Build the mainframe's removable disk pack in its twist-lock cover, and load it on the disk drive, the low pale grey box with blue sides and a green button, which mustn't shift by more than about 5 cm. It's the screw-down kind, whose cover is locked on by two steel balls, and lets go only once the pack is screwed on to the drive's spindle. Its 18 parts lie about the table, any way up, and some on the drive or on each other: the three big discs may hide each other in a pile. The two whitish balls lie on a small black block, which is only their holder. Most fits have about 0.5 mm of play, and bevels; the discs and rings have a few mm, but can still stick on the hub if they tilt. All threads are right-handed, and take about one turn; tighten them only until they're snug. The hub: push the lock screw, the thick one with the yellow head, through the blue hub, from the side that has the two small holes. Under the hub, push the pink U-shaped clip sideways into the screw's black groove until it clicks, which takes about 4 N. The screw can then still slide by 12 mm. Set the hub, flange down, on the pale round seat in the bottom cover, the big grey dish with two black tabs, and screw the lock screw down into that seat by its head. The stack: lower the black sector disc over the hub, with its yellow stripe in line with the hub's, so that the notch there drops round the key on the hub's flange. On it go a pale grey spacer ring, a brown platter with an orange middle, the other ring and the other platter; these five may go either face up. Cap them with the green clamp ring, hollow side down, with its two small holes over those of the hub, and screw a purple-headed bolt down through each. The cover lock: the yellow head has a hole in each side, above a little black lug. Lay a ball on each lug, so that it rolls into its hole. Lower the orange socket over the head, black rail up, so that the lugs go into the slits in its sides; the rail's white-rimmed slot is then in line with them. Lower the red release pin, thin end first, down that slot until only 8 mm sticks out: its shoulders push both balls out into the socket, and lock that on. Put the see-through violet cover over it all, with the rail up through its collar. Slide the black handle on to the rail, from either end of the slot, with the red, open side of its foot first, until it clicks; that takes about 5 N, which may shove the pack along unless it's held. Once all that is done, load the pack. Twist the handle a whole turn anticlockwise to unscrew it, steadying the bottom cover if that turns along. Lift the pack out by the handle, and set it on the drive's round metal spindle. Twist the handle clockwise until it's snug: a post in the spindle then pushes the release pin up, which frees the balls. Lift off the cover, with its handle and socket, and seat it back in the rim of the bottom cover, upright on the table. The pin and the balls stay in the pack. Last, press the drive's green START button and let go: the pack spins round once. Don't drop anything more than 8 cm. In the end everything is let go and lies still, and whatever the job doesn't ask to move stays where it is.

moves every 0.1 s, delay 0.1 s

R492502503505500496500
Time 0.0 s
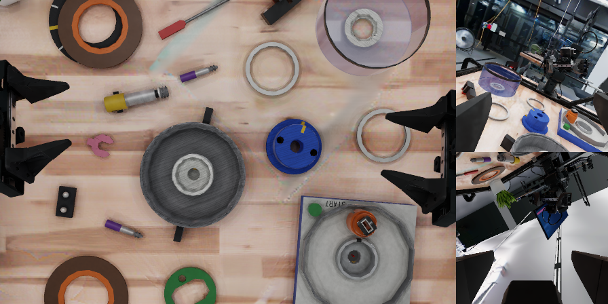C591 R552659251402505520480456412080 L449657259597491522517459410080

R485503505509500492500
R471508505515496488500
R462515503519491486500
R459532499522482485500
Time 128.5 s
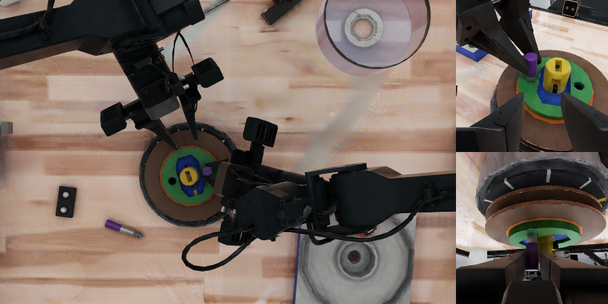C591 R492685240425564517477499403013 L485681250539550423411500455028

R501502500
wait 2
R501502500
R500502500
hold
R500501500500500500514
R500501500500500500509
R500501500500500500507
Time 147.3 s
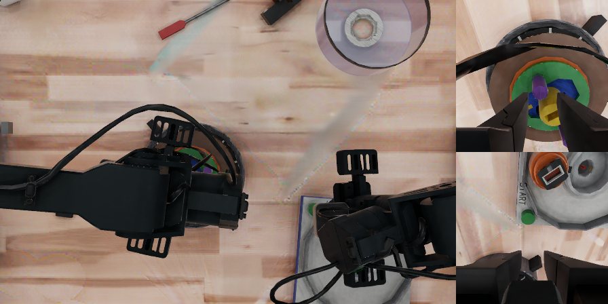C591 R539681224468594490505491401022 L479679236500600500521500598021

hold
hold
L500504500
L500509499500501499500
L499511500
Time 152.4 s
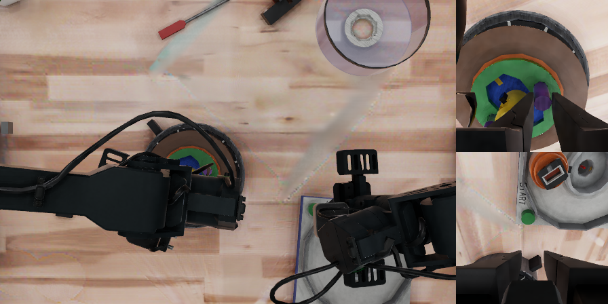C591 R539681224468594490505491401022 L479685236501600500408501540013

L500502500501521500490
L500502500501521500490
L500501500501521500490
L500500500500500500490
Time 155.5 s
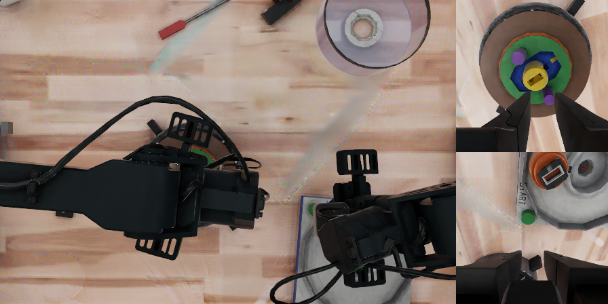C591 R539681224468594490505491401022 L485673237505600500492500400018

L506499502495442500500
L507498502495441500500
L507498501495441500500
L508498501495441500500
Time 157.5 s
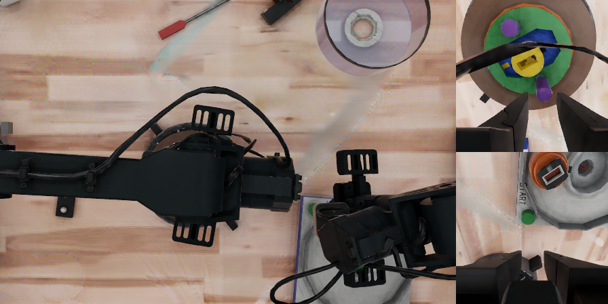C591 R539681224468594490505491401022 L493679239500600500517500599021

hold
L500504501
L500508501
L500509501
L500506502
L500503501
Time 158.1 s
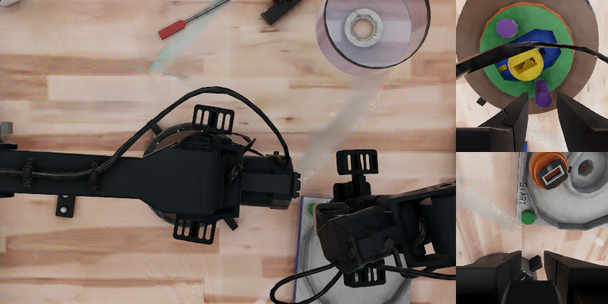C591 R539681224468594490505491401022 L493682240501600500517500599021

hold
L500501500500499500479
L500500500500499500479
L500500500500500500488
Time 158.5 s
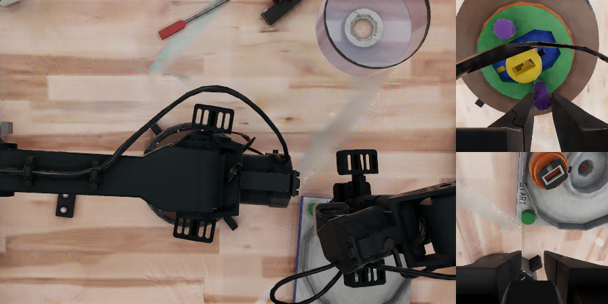C591 R539681224468594490505491401022 L493682240501600500517500599012

L500500500500500500488
L500500500500500500488
hold
L500500500501523500490
L501501500501546499490
L500503500502559500490
L500503500502558500490
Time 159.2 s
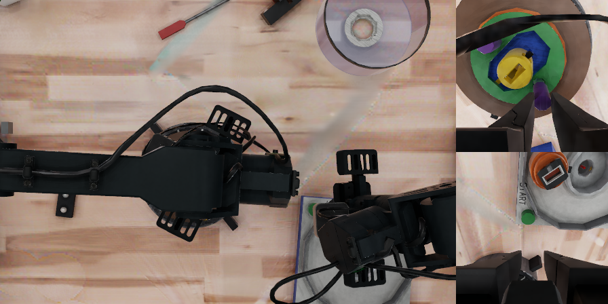C591 R539681224468594490505491401022 L493682240501600500562500578012

L500502501502557500490
L499502500502558500490
L500503501502558500490
L500503500502558501490
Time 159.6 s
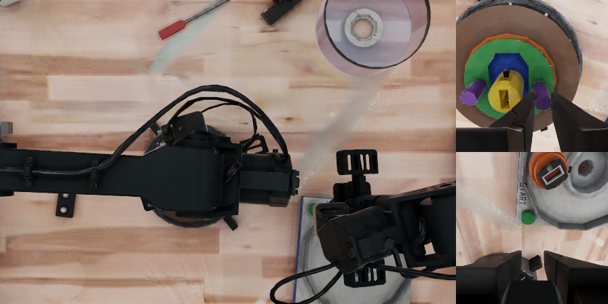C591 R539681224468594490505491401022 L493682239502600499600499508012

L500502500502557501490
L500501501502558500490
L500501501502558500490
L500501501502558500490
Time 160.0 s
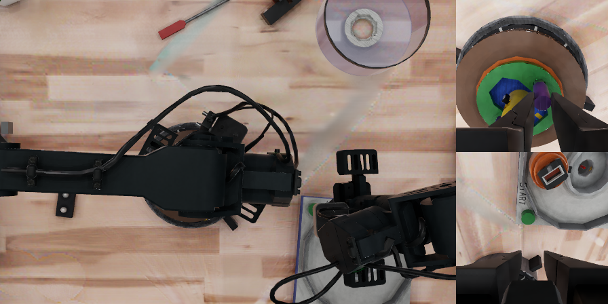C591 R539681224468594490505491401022 L493683239501600499575499434012

L501501500502558499490
L500502501502558500490
L500502501502557500490
L501501501502558499490
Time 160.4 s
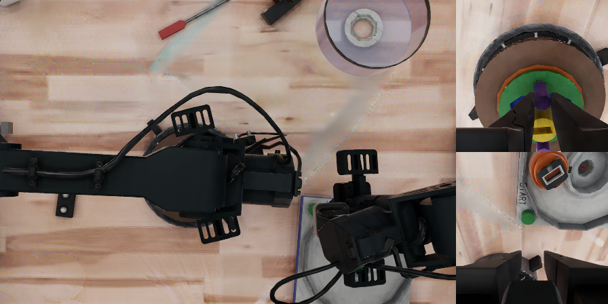C591 R539681224468594490505491401022 L492683240500600499504499400012

L500501501502558500490
L500501501502558500490
L500501501502558500490
L500501500502558500490
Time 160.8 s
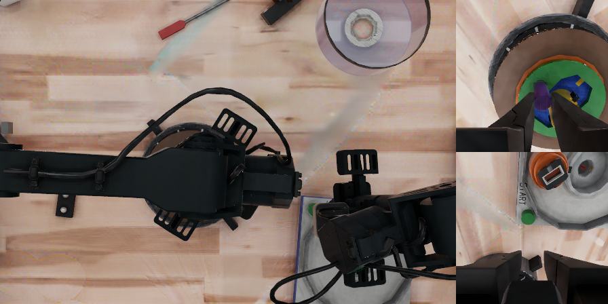C591 R539681224468594490505491401022 L492683240500600499430500429012

L500501500502558500490
L500501500502557499490
L501503501502557499490
L500504501502558500490
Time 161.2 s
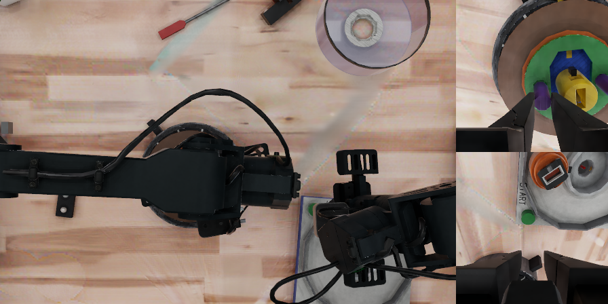C591 R539681224468594490505491401022 L493684240501600500400501501012

L500503500502558500490
L500502500502558500490
L500501501502558500490
L500502501502557500490
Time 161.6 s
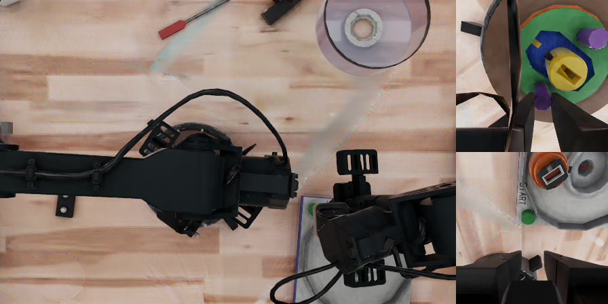C591 R539681224468594490505491401022 L493684240501600500432501573012

L500502500502558500490
L500502500502558500490
L500501500501534500490
L500502501501511500490
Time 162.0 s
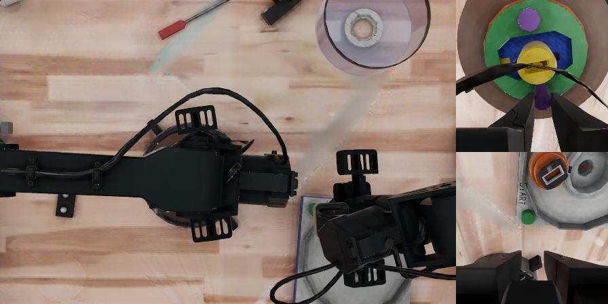C591 R539681224468594490505491401022 L493684240501600500498501600012

hold
hold
L500500500
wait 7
L500500500500500500514
L500500500500500500506
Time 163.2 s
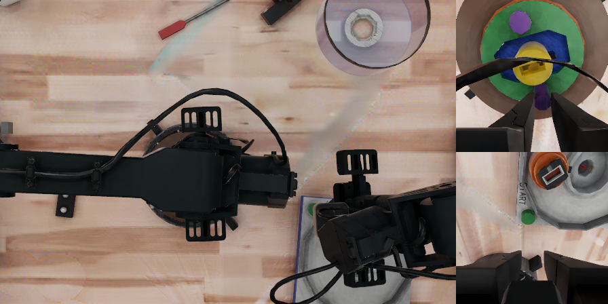C591 R539681224468594490505491401022 L493684240501600500496500600013

hold
hold
hold
hold
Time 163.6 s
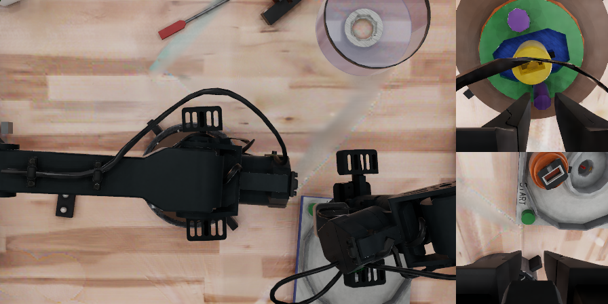C591 R539681224468594490505491401022 L493685240501600500496500600018

hold
L500500500498457500500
L500500500497415500500
L500500500496393500500
L500499500496394500500
L500500500497437500500
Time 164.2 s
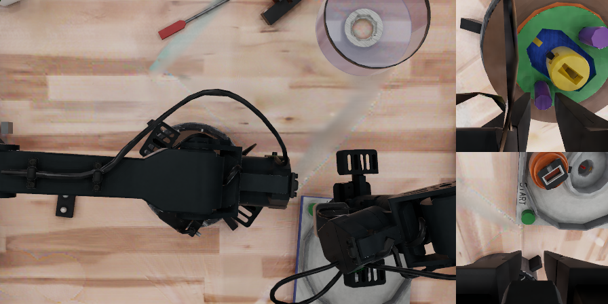C591 R539681224468594490505491401022 L493684240501600500403501524018

L500500500499479500500
L500500500500502500482
L500500500500500500482
L500500500500500500488
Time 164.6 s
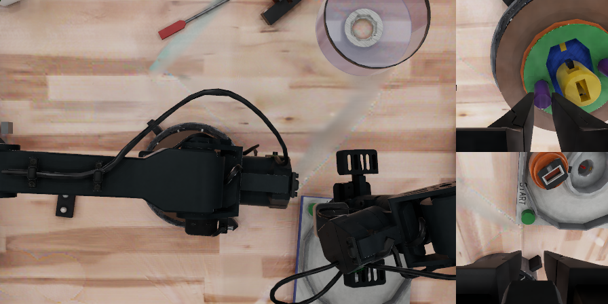C591 R539681224468594490505491401022 L493684240501600500400501505012

L500500500500500501488
L500500500500500500488
hold
hold
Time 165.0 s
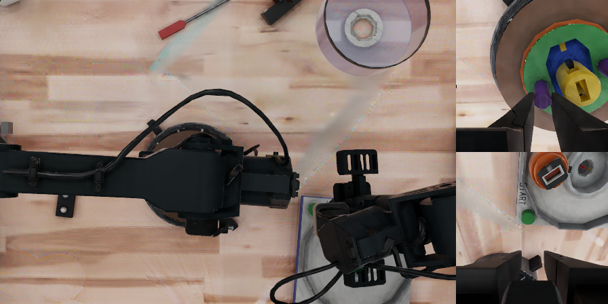C591 R539681224468594490505491401022 L493684240501600500400501505012

hold
hold
L500500500500508500490
L501500500501517500490
L501500499501521500490
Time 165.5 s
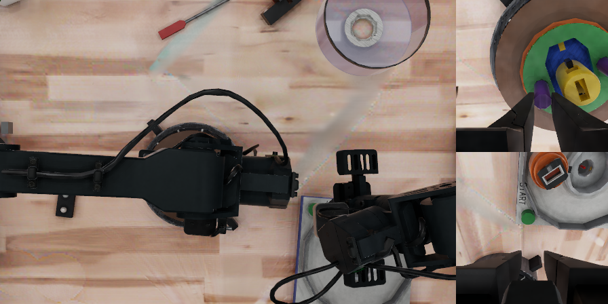C591 R539681224468594490505491401022 L493684240501600500401501516012

L500501500501521500490
L500501500501521500490
L500501499501521500490
L500501500501521500490
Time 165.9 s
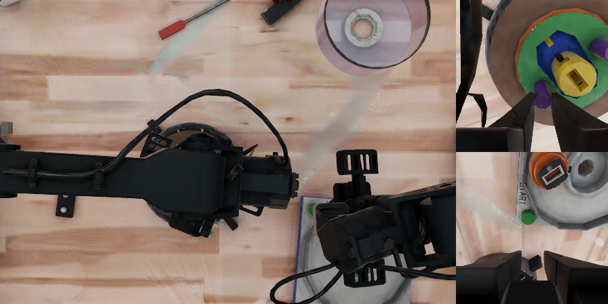C591 R539681224468594490505491401022 L493685240501600500410501543012

L499502500500521500490
L499502501500521500490
L500501500501520500490
L500501500501521500490
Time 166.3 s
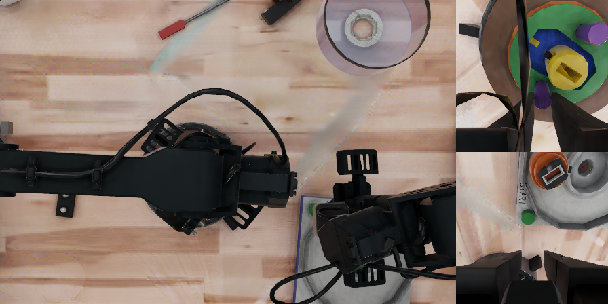C591 R539681224468594490505491401022 L493685240502600500426502567012

L500501500501521500490
L499501500501521500490
L499502500501521501490
L500500500500500500490
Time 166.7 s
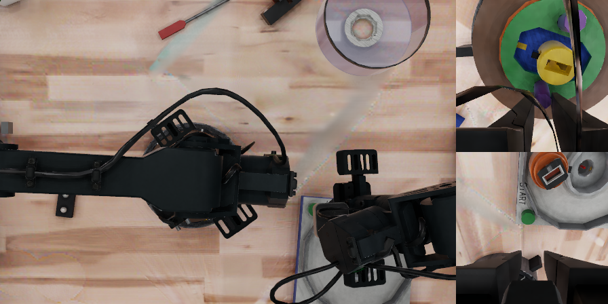C591 R539681224468594490505491401022 L493685240502600500448501586012

L500500500500500500490
hold
L500500500500505500490
hold
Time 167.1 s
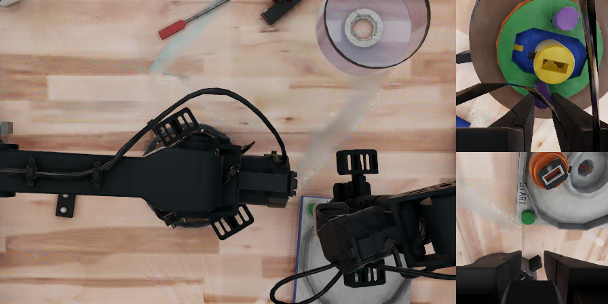C591 R539681224468594490505491401022 L493685240502600500449501586012

hold
L500500500500500500514
L499501500500500500505
hold
hold
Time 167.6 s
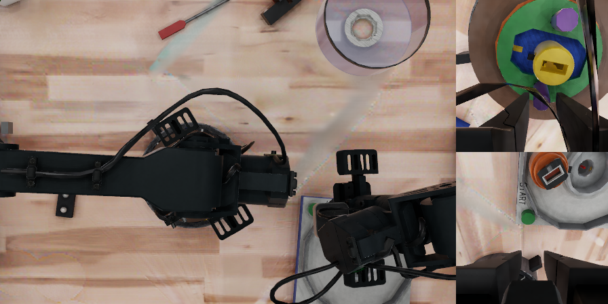C591 R539681224468594490505491401022 L493685240501600500449501586017

hold
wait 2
L500490501
L499480500
L491471493500498498500
